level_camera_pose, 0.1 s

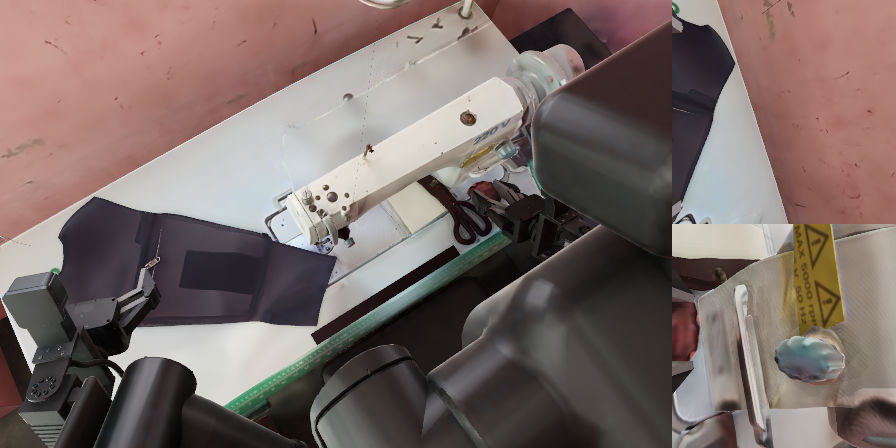R 297 895 339, -49 51 70, 86 18 47, 44. L -316 665 131, -17 57 80, 98 2 19, 107. Camera 939, 0 96 29, 100 0 0
R574724335451551570586518547044 L421666283483557580598502519107

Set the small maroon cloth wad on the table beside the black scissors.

R581725334442545568579507561024
